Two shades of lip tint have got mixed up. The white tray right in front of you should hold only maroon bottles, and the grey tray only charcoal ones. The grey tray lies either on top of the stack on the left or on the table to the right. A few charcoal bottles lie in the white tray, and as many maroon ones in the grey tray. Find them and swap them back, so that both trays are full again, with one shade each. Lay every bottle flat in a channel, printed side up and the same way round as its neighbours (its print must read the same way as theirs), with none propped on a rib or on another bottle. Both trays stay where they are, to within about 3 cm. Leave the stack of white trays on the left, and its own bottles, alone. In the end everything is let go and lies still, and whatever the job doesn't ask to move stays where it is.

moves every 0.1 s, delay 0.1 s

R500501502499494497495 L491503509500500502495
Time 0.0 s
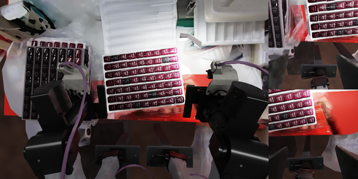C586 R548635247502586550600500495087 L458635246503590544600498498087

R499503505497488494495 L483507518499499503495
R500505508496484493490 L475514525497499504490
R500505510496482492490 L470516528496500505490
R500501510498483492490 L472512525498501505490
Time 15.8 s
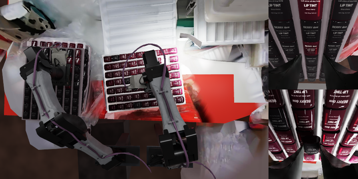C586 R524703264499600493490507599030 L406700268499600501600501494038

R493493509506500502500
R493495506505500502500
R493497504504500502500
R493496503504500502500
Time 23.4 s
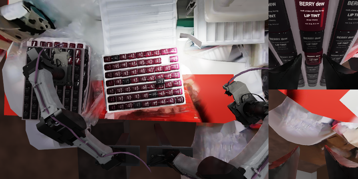C586 R601676230495600501580504559046 L406705268501600498600499493038

R508496498
R508496498
R507498499
R504500499
R502501499
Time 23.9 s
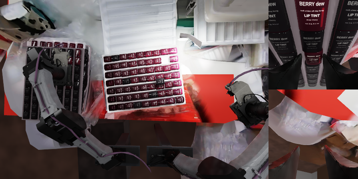C586 R603675230496600502581502558046 L406705268501600498600499493038

R501502499
R501502500
R501502500
R500503500
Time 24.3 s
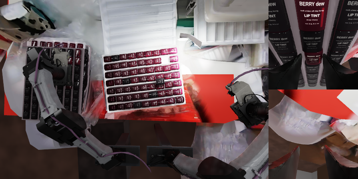C586 R603675230497600502581501558046 L406705268501600498600499493038

R500503500
R500503500
R500503500
R500502500
hold
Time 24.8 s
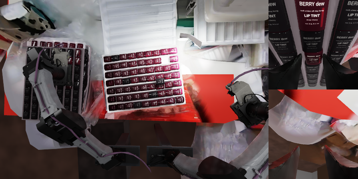C586 R603675230497600501581502558046 L406705268501600498600499493038

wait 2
L500500500500500501495
L500500500500500501495
L500500499500500500490
L501500498500500500490
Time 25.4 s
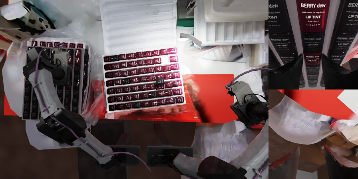C586 R603675230496600501581502558046 L406705268500600499600500493032

L501500498500500500490
L501500498499500500495
L501500498499500500495
L500490500502500502495
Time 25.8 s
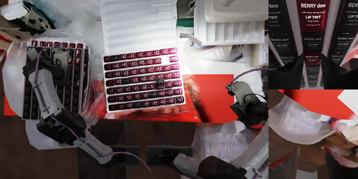C586 R603675230496600501581502558046 L406705268500600499600500493031

L499480502504500503505
L500476500504500503500
L501471498504500503500
L502465498505500503500
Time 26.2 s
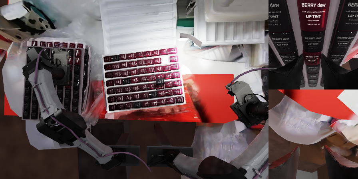C586 R603675230496600501581502558046 L405704268500600500600500493031

L502462497505500503500
L500459500507500504500
L498456503508500505500
L510463510507506504500
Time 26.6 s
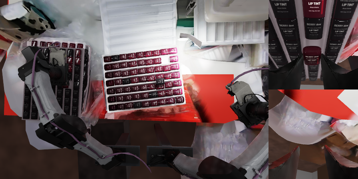C586 R603675230496600501581502558046 L405697268497600504600503494031

L521470517505512504500
L532477523503518503500
L541482527502523502500
L530482522503518502500
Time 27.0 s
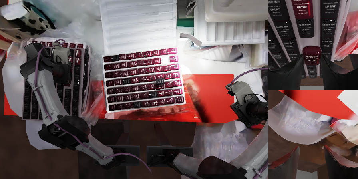C586 R603675230496600501581502558046 L411694272497600504599504484031

L529482519503518502500
L532481518503519502500
L525481515504516502500
L532480517504518502500
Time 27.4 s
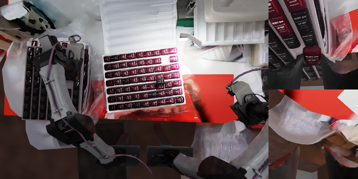C586 R603675230496600501581502558046 L421693277497600504594504466031

L536480516504520502500
L529480513504516502500
L534479512503518502500
L537479511503519502500
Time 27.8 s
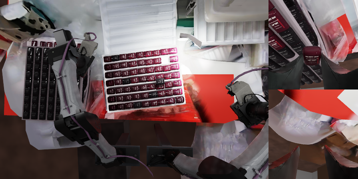C586 R603675230496600501581502558046 L431693282498600505587504450031

L530479509503516502500
L534479509504518501500
L537479508504520501500
L530479505503516501500
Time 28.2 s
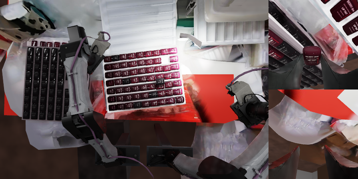C586 R603675230496600501581502558046 L441693286498600505577505436031

L536482504502518501500
L539484503502520501500
L532485502502516501500
L536485499501518501500
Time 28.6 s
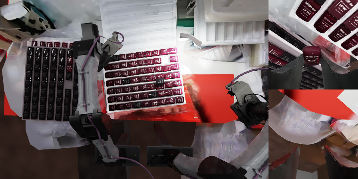C586 R603675230496600501581502558046 L452692289498600506565506424031

L538485498501519501500
L531485497501516501500
L536486497501518501500
L538487497502519501500
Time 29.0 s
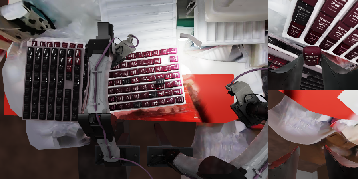C586 R603675230496600501581502558046 L463692290499600506551506414031

L532487497502516501500
L536488495501518501500
L538488495502519500500
L532489495502516500500
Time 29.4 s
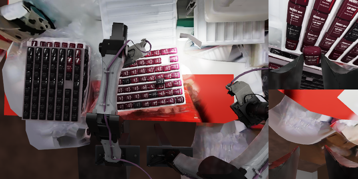C586 R603675230496600501581502558046 L474692290499600504536504407031

L535492494501517500500
L535493494501517500500
L534495494501517500500
L528501494500513500500
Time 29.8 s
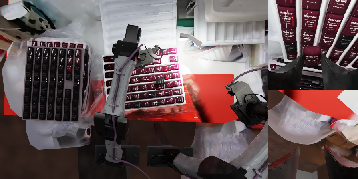C586 R603675230496600501581502558046 L484693288499600503520503402031

L519505495500508500500
L512508495499505500500
L510509494498503501500
L511508494498503501500
